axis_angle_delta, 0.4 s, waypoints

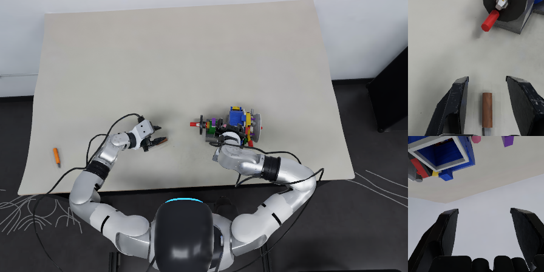R 332 -115 208, 78 -9 -61, 26 94 20, 51. L 348 114 85, 39 -73 -56, -90 -43 -7, 35. Camera -10 -36 1051, 34 0 -94, -1 -100 -1

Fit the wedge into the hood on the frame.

right position: -0.2 1.3 -0.7; rotation: 0.70 0.34 -0.63 19.8; gripper: 5.1
left position: -1.8 4.8 -4.2; rotation: -0.38 0.81 -0.45 4.1; gripper: 3.6
